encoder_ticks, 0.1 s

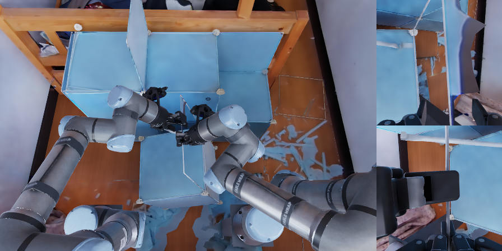R joints -41 -75 -141 -26 112 55, 293 -18 814, 0 57 -82, -1 -82 -57, 4. L joints -96 -79 -129 -57 55 -10, 354 -17 835, 1 -58 -82, 3 -82 58, 59. Camera -34 -52 1794, 38 0 -93, 0 -100 0
1585,1194,439,1752,3322,2670,4,960,1151,582,1395,2677,1938,59

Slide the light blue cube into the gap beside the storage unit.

1585,1195,440,1752,3322,2672,0,947,1132,573,1431,2677,1923,60
